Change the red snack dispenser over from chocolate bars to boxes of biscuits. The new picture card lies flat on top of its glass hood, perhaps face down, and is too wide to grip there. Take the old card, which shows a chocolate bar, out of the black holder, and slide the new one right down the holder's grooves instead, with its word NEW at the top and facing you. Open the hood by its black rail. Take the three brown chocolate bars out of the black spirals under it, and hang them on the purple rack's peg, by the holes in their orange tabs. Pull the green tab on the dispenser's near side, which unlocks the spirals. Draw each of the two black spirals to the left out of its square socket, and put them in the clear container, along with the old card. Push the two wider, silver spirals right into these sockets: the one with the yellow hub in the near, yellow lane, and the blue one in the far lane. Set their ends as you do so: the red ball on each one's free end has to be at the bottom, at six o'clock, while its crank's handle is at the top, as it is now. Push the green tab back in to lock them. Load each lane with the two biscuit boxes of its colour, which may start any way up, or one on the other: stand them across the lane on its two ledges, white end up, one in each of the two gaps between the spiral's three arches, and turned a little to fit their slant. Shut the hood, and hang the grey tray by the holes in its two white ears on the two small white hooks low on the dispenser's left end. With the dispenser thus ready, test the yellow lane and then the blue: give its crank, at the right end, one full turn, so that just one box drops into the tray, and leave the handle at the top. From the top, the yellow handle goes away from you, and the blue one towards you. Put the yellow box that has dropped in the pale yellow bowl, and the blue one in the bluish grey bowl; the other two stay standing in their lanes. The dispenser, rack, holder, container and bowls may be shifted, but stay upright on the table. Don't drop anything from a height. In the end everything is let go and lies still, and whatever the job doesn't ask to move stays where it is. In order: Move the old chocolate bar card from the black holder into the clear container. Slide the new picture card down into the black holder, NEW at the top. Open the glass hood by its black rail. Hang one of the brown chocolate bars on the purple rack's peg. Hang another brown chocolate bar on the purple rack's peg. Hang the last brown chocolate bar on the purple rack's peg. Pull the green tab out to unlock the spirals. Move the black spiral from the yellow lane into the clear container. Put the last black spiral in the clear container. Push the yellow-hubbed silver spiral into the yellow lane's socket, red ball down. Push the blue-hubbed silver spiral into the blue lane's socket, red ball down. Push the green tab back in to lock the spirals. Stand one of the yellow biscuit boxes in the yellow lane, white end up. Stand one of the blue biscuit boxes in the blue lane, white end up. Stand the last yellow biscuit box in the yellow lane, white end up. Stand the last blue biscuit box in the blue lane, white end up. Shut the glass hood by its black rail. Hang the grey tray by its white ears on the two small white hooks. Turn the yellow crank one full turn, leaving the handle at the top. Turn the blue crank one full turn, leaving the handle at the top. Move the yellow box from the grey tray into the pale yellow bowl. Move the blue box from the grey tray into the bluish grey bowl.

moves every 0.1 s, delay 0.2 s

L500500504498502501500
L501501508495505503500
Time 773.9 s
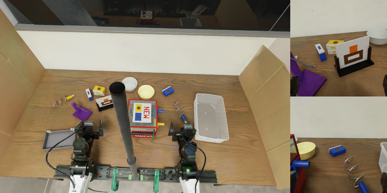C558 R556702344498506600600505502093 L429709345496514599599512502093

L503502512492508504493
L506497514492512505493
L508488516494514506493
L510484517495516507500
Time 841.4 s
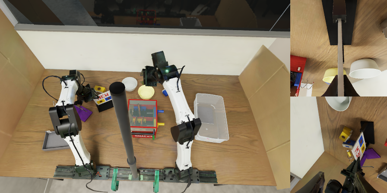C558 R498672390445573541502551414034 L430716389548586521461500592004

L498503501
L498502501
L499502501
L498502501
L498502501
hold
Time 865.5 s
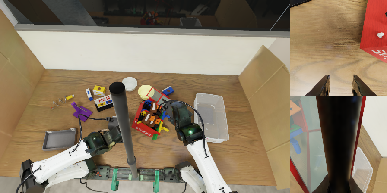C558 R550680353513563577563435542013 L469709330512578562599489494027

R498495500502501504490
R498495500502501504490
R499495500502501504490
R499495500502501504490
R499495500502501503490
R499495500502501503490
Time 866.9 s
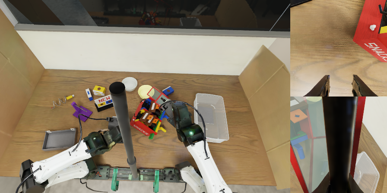C558 R547680353507563577567440543014 L469709330512578562599489494027

R503496504500503493490
R497494506499503491490
R492492507498503490490
R490493506498503489490
R488493507498503488490
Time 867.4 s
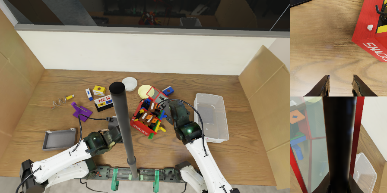C558 R544678355510563577564437544014 L469709330512578562599489494027

R487493508498503488490
R486494508497503487490
R486494508497503487490
R485495508498503487490
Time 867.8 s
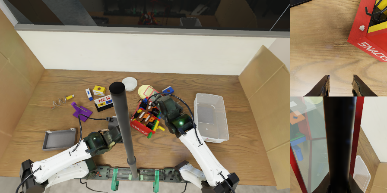C558 R537676358515565575557433547014 L469709330512578562599489494027

R486496508498504486490
R486497508498504487490
R487497508498504487490
R489498507499503487490
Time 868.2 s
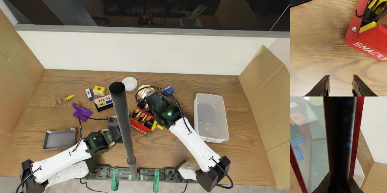C558 R529674361522566572550429550014 L469709330512578562599489494027

R489499507499503488490
R491499507499503488490
R492500506500503488490
R493500506500503488490
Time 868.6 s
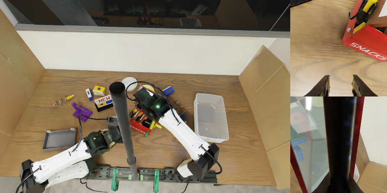C558 R521673364528567569543427554014 L469709330512578562599489494027

R493501506500504489490
R494501505500503489490
R496501504501503490490
R497502504501503490490
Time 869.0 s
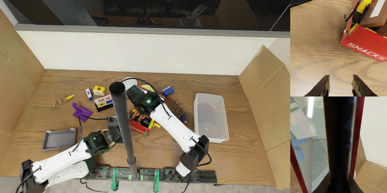C558 R516673366532567567538426556014 L469709330512578562599489494027

R497502504501503490490
R497502504501503490490
R498502504501503490490
R498502504501503491490
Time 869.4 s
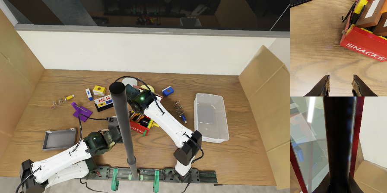C558 R513674368534567566535426557014 L469709330512578562599489494027

R499502504501503491490
R499502503502503491490
R499502503502503490490
R500502503502503490490
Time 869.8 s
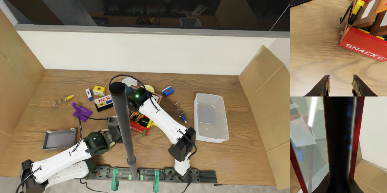C558 R510674369537567565533426558014 L469709330512578562599489494027

R500502503502503491490
R500503503502503491490
R500503503502503491490
R502502502502503491490
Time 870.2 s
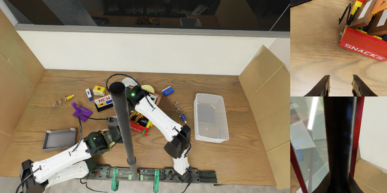C558 R508674370539567564530425559014 L469709330512578562599489494027

R505502502503503492490
R506502501503502493490
R506502501503502493490
R506502501503502493490
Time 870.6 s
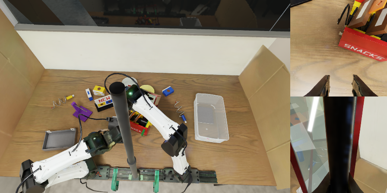C558 R507674370540566563530425560014 L469709330512578562599489494027

R506502501503502493490
R506502501503502493490
R506502501502502493490
R506502500501501493490
R505503500500500494490
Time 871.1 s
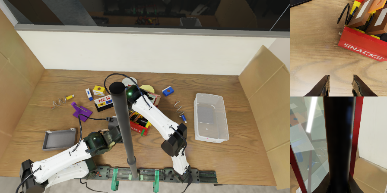C558 R507674370542564565530423557014 L469709330512578562599489494027

R505503500499500495490
R505503500498499495490
R504503500497499496490
R504503500497499496490
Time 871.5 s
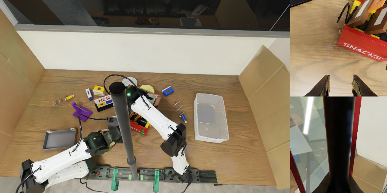C558 R507674370543562565530422555014 L469709330512578562599489494027

R504503500497499496505
R504503500497499496500
R504503500497499496500
R503503500497498496500
R502503499498498496500
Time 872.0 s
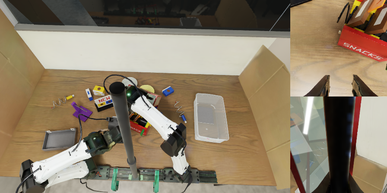C558 R507674370543562565530422555014 L469709330512578562599489494027

R504500505500497497500
R507497510503497497500
R510494516505496497500
R513491520506495498500
R514491523506494499500
R514492523505493500500
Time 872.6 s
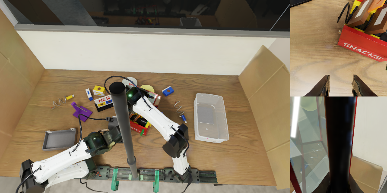C558 R509672374543556571527417549014 L469709330512578562599489494027

R515493525504491501500
R515494527502490503500
R515496528500488504500
R513498529499487505500
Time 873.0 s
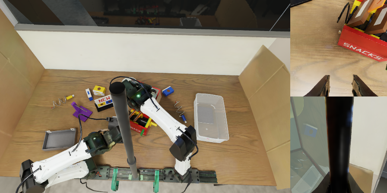C558 R514669384539547579524412540014 L469709330512578562599489494027

R510500529498485505500
R507502529497483506500
R505505528495481507500
R503506528494480508500
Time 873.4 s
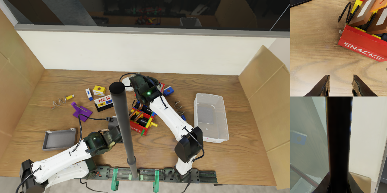C558 R519668394533546583525411539014 L469709330512578562599489494027

R502508527493481508500
R502509528493483507500
R502510528493486505500
R502511530493488504500
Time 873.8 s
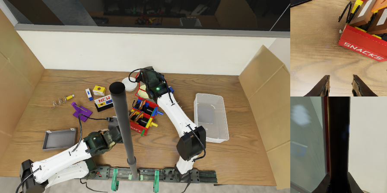C558 R523670402518552583530416546014 L469709330512578562599489494027

R502511526493490503500
R502511523492491503500
R503510521493493502500
R505510520493494502500
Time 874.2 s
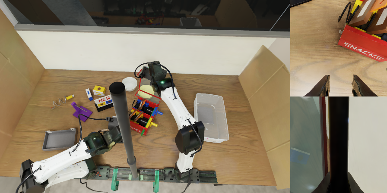C558 R525675411510560580532422554014 L469709330512578562599489494027

R504507515496494501500
R503504510498495500500
R502502506499495500500
R502502506499496499500
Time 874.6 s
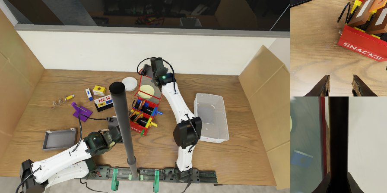C558 R526677414507563577533425558014 L469709330512578562599489494027

R502502506499496499500
R502501506499496499500
R502501504499496499500
R503500502500498498500
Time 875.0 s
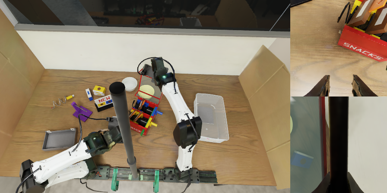C558 R525677415505564577533426559014 L469709330512578562599489494027

R504499501500499497500
R504499501500499497500
R503498501501499497500
R503498500501500497500
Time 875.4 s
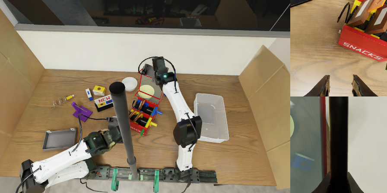C558 R525678415503564577533427560014 L469709330512578562599489494027

R503498500501500497500
R503498500
R503498500
R503499500
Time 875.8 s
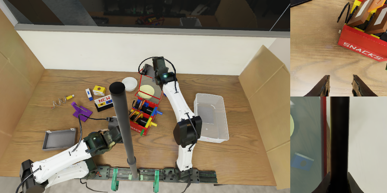C558 R525677415503564577531427560014 L469709330512578562599489494027

R503499500
R503499500
R503499500
R502499500
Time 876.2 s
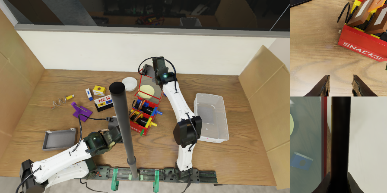C558 R525677415503564577530426560014 L469709330512578562599489494027

R502499500
hold
hold
hold
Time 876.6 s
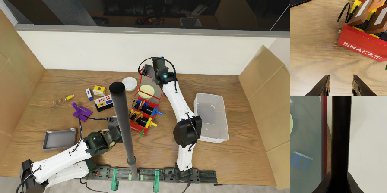C558 R526677415504564577530426560014 L469709330512578562599489494027

hold
R500499499500501500514
R500499500500501501512
R497500499500499502507
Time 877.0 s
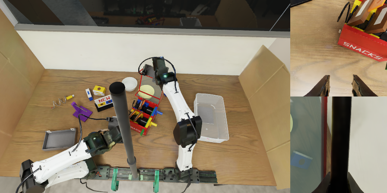C558 R527677415506564577529425559019 L469709330512578562599489494027

R487501498499496504500
R487501497499496504500
R487501498499496504500
R490497498499496504508
R492493498499497503508
R494488494499498503500
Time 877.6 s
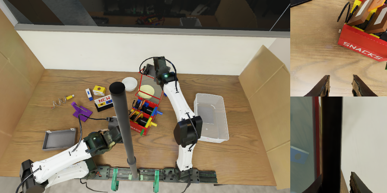C558 R529677416509563577530425559030 L469709330512578562599489494027

R496483492
R496482489
R496477487
R497468483502499502500
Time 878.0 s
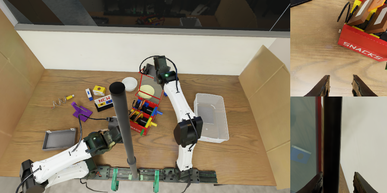C558 R529676414508565575530426561033 L469709330512578562599489494026

R496460479504498503500
R496457479505498503500
R497459480504499503500
R497468487504500502500
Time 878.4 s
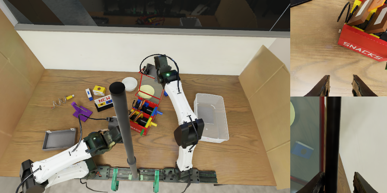C558 R529669408507566575530427562033 L469709330512578562599489494026

R496480492503500502500
R497489495
R498492495
R498492495
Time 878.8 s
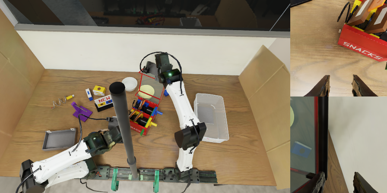C558 R529664407506565576530426561033 L469709330512578562599489494026

R498492496
R498491496
R499492497
R500495498
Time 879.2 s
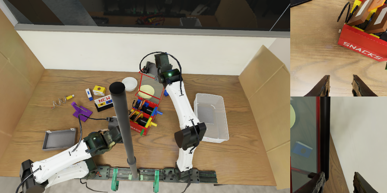C558 R528663406506565576531427561033 L469709330512578562599489494026

R501497499
hold
hold
hold
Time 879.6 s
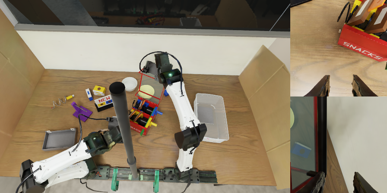C558 R528662406505564577531426560033 L469709330512578562599489494026

hold
R501505494500502502500 L502500503501503504500
R502509488499505504500 L504500507503506507500
R503516478498509508500 L508499514507513513500
R503522474497512511500 L511499518509519519500
R505528469496514513500 L512500523512526527494
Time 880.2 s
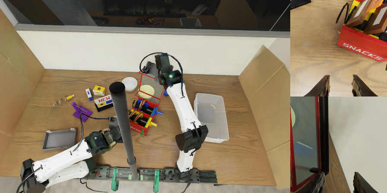C558 R529662402506564577536427558033 L471709332513576564599492489026

R506531468496516515500 L513501527514530533494
R507533464495519516500 L511503525514531535500
R506534462495520518500 L509504521513529535500
R507536458495522519500 L506506517510523529500
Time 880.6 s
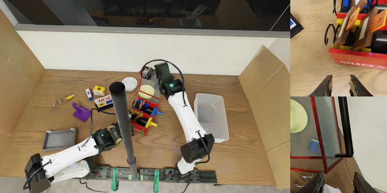C558 R530669390508567574553434554033 L477709341514568572592518465021

R508538456496524520500 L504508515507518523500
R508539453496526522500 L501512515504512516500
R509541452495527523500 L501514514501508511500
R509543449495528524500 L501513508499505507500
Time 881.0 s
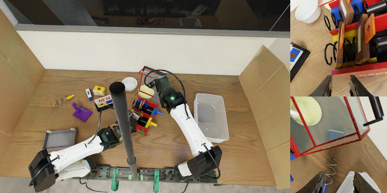C558 R533678374509571570575449542033 L479709348514563576577541452021

R510546446494529525500 L502509502498504504500
R510548443493531525500 L502505499499504502500
R511548443493532526500 L502504498499503501500
R509544450493530523500 L502504498
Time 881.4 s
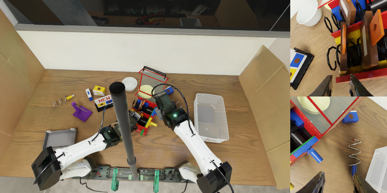C558 R535689354508576565593471522033 L479712350512563577574546450021

R509540456494527521500 L502503498
R507533468495522516500 L502503498
R506529475495518512500 L501502499
R504522486495512506500
